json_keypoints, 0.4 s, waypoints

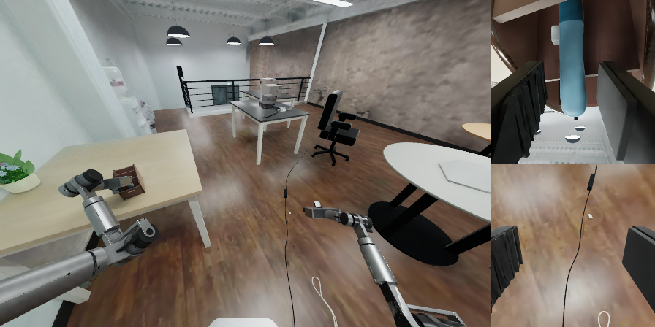R 672 -403 -87, 66 0 -75, 1 -100 1, 72. L 704 647 106, 76 23 -60, -28 96 2, 35. Base. Camera 167 2 631, 80 0 -60, 0 -100 1
{"right": {"points": [592.4, -402.9, 2.4, 671.7, -356.9, -87.6, 672.5, -448.7, -87.0]}, "left": {"points": [612.4, 618.6, 178.0, 696.5, 672.8, 106.3, 711.6, 620.4, 105.2]}, "base": [0.0, 0.0, 0.000]}

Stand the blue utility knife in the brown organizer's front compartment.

{"right": {"points": [592.4, -402.8, 2.7, 671.9, -356.8, -87.2, 672.7, -448.6, -86.5]}, "left": {"points": [601.7, 614.6, 195.9, 685.5, 670.4, 124.9, 701.3, 616.8, 123.4]}, "base": [-0.5, 0.4, 0.000]}
